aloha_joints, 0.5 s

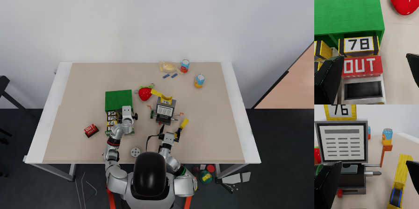R joints -19 -19 39 -37 22 29 -65, 316 -93 145, 98 -20 1, -20 -98 0, 79. L joints -49 30 -5 -1 -77 67 58, 408 159 98, 78 9 -62, 11 -99 0, 74. Camera -108 -15 1107, 51 1 -86, 5 -100 2
[-0.861, 0.527, -0.079, -0.019, -1.351, 1.169, 1.016, 0.89, -0.325, -0.337, 0.677, -0.640, 0.393, 0.501, -1.135, 0.95]

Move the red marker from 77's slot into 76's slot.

[-0.896, 0.554, -0.064, 0.076, -1.337, 1.174, 1.002, 0.90, -0.325, -0.337, 0.677, -0.640, 0.393, 0.501, -1.135, 0.95]
